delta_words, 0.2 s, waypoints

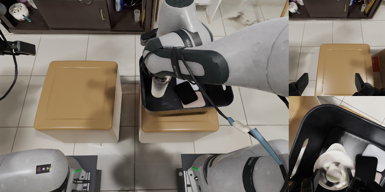R 93 667 384, 0 100 -1, 88 1 48, 55. L -368 475 341, 0 88 47, 100 0 0, 89. Camera 862, 3 92 39, 100 -3 0

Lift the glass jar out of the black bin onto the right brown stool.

R right 2 down 2 away 1 tipaway 1 open 1
